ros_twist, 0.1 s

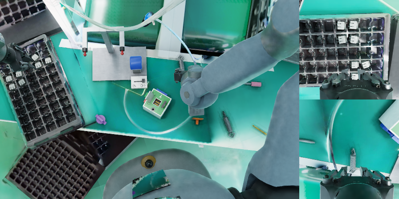R 405 -232 60, 45 -12 -88, 24 97 0, 30. L 593 263 77, 2 -21 -98, 100 6 1, 25. Camera 154 -17 1129, 17 -6 -98, -33 -94 0

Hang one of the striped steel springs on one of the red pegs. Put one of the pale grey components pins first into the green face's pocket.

right_twist: {linear: {x: 0.000, y: 0.000, z: 0.000}, angular: {x: 0.00, y: 0.00, z: 0.00}}
right_gripper: {position: 0.031}
left_twist: {linear: {x: 0.012, y: 0.021, z: 0.002}, angular: {x: 0.02, y: 0.07, z: 0.13}}
left_gripper: {position: 0.024}
